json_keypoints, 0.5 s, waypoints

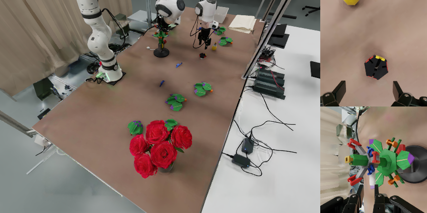R 210 -86 279, -65 33 -68, 70 -9 -71, 24. L 556 84 117, 4 0 -100, 83 -56 4, 82. Camera 859 -1159 866, -32 51 -80, 86 50 -3
{"right": {"points": [288.1, -126.3, 361.3, 194.9, -84.1, 294.8, 225.3, -88.2, 263.9]}, "left": {"points": [550.9, 84.4, 236.8, 598.4, 55.4, 118.8, 513.6, 112.6, 115.0]}}

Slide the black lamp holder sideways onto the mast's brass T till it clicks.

{"right": {"points": [288.2, -126.4, 360.8, 194.8, -84.1, 294.6, 225.3, -88.2, 263.5]}, "left": {"points": [575.0, 80.2, 200.8, 620.4, 58.6, 80.5, 528.7, 103.5, 81.2]}}
